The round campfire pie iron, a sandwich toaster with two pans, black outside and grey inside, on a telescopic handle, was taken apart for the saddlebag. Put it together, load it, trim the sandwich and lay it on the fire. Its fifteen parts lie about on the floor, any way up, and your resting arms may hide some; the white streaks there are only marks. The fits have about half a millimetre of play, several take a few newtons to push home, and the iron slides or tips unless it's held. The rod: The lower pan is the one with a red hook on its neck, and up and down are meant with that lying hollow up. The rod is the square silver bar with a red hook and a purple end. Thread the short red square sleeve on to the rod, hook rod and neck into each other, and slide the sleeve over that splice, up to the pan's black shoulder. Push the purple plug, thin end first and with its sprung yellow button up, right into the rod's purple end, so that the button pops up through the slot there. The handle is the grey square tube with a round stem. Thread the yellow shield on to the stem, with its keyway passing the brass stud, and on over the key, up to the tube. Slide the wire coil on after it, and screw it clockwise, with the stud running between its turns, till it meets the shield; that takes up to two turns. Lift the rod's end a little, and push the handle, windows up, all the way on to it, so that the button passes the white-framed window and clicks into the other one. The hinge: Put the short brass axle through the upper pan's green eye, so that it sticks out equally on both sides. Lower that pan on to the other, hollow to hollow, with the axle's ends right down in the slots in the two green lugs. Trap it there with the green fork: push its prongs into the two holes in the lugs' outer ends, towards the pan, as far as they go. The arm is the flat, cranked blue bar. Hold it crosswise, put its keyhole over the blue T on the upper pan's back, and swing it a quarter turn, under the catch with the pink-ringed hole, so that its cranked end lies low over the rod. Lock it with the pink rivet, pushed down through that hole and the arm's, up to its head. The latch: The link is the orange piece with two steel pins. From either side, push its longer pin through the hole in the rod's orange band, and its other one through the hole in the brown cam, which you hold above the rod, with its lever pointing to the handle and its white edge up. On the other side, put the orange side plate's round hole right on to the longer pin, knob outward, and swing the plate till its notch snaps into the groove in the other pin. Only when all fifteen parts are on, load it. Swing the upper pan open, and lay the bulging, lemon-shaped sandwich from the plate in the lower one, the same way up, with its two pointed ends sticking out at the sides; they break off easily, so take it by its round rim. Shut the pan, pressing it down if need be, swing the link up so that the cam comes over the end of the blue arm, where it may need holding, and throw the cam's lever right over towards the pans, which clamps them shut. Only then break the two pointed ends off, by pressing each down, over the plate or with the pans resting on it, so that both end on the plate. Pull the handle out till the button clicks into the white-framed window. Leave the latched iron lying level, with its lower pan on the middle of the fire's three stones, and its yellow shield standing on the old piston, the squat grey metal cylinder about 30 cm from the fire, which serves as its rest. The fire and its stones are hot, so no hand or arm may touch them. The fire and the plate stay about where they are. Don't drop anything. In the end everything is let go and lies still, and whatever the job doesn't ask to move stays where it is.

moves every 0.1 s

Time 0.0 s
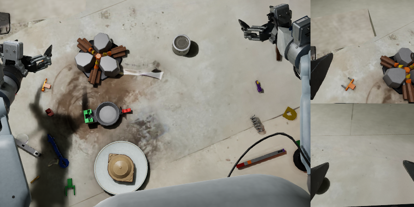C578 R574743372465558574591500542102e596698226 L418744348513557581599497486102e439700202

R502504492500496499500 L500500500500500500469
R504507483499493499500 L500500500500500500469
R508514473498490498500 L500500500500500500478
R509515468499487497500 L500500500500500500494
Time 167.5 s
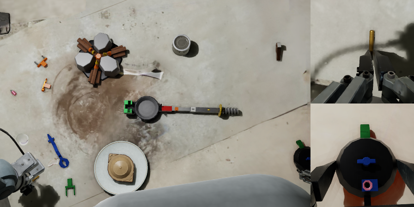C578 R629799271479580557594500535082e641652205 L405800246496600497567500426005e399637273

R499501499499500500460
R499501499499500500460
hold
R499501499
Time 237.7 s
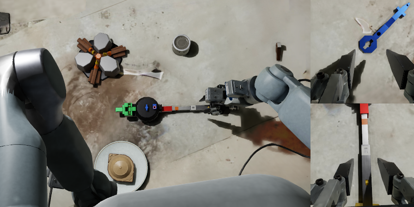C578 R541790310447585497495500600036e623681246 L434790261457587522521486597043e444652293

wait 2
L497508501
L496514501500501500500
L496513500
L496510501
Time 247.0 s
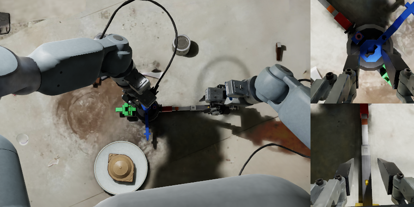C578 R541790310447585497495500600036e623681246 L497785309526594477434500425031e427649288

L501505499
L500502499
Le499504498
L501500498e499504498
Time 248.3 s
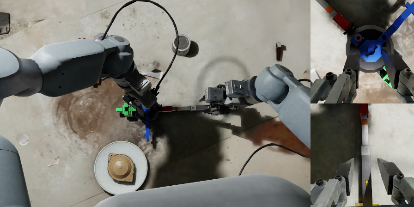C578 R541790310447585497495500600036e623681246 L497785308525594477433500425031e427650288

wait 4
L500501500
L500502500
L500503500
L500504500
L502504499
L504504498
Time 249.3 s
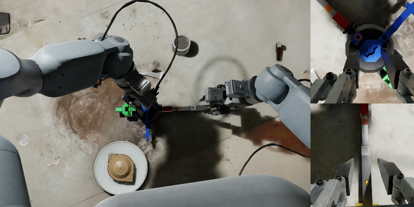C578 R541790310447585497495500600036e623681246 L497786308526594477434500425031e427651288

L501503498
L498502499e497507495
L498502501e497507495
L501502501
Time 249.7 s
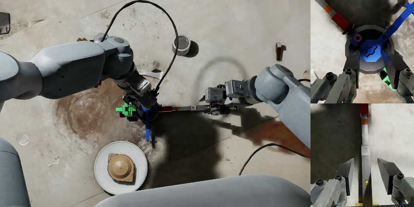C578 R541790310447585497495500600036e623681246 L497787308526594477434500425031e426652287

L501501500
L501501497
L500501498
L499501500
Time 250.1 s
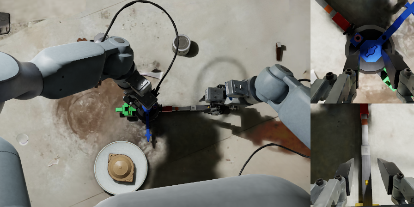C578 R541790310447585497495500600036e623681246 L497787308526594477434500425031e426653286

hold
L499501500
L500503500e500507496
L500504500e500509496
L500503499
hold
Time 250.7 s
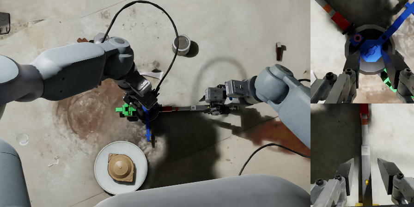C578 R541790310447585497495500600036e623681246 L497788308526594477434500425031e426654285

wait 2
L500502500
L500504501
L500503500
hold
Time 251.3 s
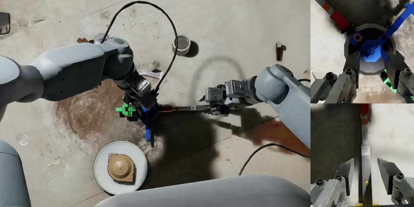C578 R541790310447585497495500600036e623681246 L497788308526594477434500425031e426655285

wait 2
L501501500500492501490
L500500500499485501490
L500500499500483500490
L499500499500484500490
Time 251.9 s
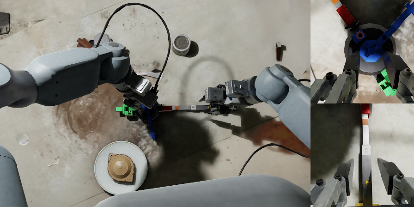C578 R541790310447585497495500600036e623681246 L497788308529594482450499413031e422656282

L500500498500484500490
L500500499500483500490
L500500498500483500490
L500500499500483500490
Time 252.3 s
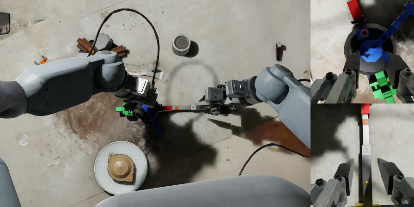C578 R541790310447585497495500600036e623681246 L497788308532594490474499404031e417658277

L500500499500483499490
L500500499500484499490
L499500498500484500490
L499500499500483500490
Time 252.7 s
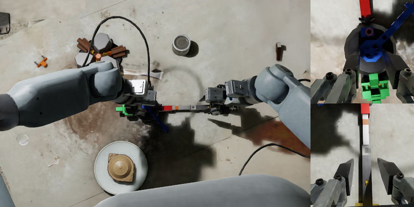C578 R541790310447585497495500600036e623681246 L497788308534594499498500400031e412661271

L500500499500483500490
L500500499500483500490
L499500499500483500490
L499500498499483500490e495506489
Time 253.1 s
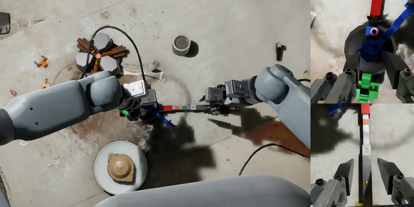C578 R541790310447585497495500600036e623681246 L497788308534594507520500402031e409665265

L499500498499484500490e496505491
L499500499500484501490
L499500498500490500490
L500500498
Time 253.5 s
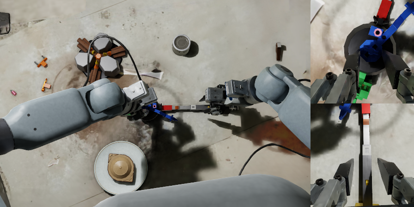C578 R541790310447585497495500600036e623681246 L497788308532594513540499408031e408668260

Le500497503
Le500497504
hold
hold
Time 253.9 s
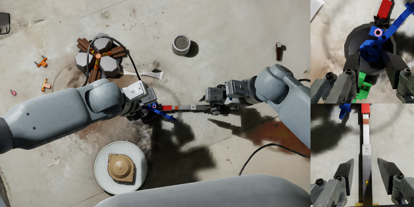C578 R541790310447585497495500600036e623681246 L497788308532594513541499409031e408668261

hold
L500500499500497500490
L500501500500493500490
L500500499500491500490
L500500499500491500490e499498501
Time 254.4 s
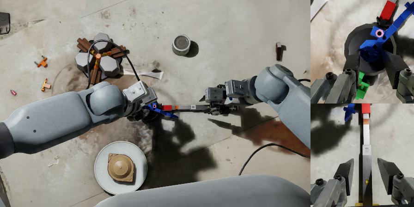C578 R541790310447585497495500600036e623681246 L497788309530594517550499413031e408669258

L499500499500492499490e499495505
L499500499500493500490
L500500500500492500490
L500500500500491500490
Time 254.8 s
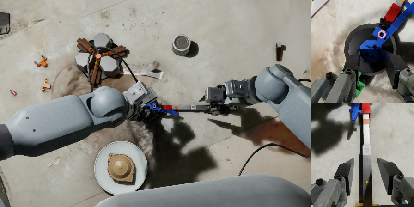C578 R541790310447585497495500600036e623681246 L497788309528594520560499420031e407669259

L499500499500491500490e501497504
L500500499500491500490e501493509
L499500500500493500490
L500500500500492500490
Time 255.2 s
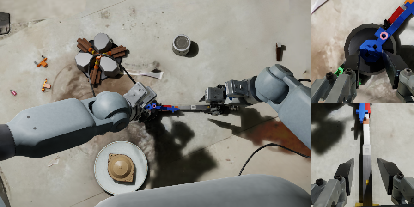C578 R541790310447585497495500600036e623681246 L497788309525594524570499428031e408669259

L500500500500491500490
L500500499500491500490e502497506
L501500500500495500490e502494509
hold
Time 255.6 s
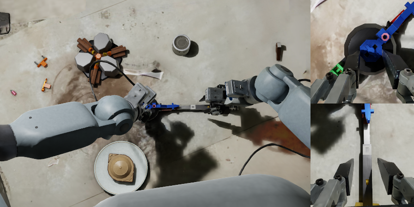C578 R541790310447585497495500600036e623681246 L497788308523594526576499435031e409669260

hold
hold
L500500500500500500514
L500500500500500499512
L500500500500500499510
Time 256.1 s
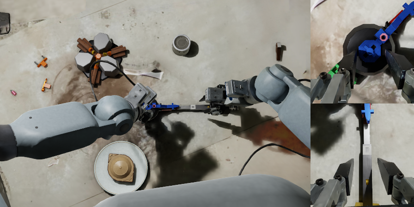C578 R541790310447585497495500600036e623681246 L498788308523594526576499435040e408669260

hold
hold
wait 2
L496493501
L492485502
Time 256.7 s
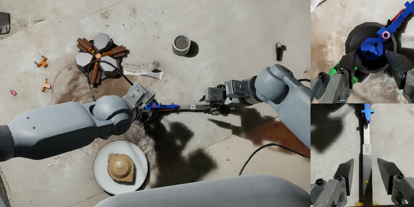C578 R541790310447585497495500600036e623681246 L496787308523594526576499435041e407668260

L492480503500500500482e490480509
L494479502500500500482e492477513
L497487502501501500487
L500495500
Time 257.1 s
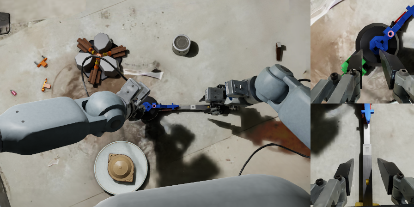C578 R541790310447585497495500600035e623681246 L493781309523594526576499436024e404662262

L502499498
L502499499
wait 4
L502499503e501501500
L506496511502498499500e502505498
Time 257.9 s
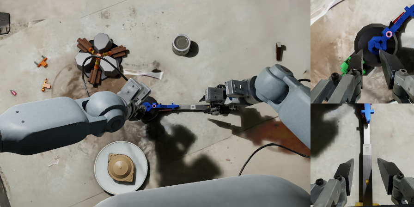C578 R541790310447585497495500600036e623681246 L494780310523593527577499436023e404662262

L512491523504495497500e504510495
L515487534506491495500e505514492
L514483545508488493500e507518490
L510481550508486493500e508521486
